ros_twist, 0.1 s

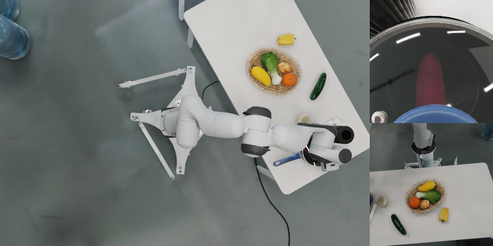R 692 -205 137, -1 0 -100, 5 -100 0, 58. Camera -52 -3 2008, 2 0 -100, 100 -7 2

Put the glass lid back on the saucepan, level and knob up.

twist: {linear: {x: -0.001, y: 0.002, z: -0.025}, angular: {x: 0.00, y: 0.00, z: 0.00}}
gripper: {position: 0.052}
